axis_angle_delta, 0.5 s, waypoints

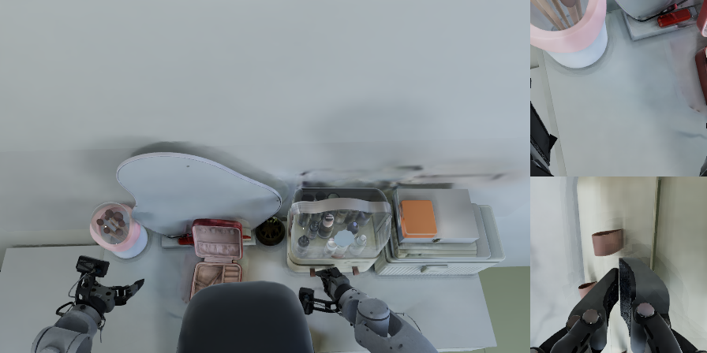R 370 -203 89, 67 36 -65, 70 -2 71, 0. L 353 347 202, 78 -21 -59, -25 -97 1, 121. Camera 76 -31 1299, 45 -1 -89, -3 -100 0

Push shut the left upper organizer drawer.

right position: 0.5 0.0 -0.1; rotation: 0.56 -0.21 0.80 0.5
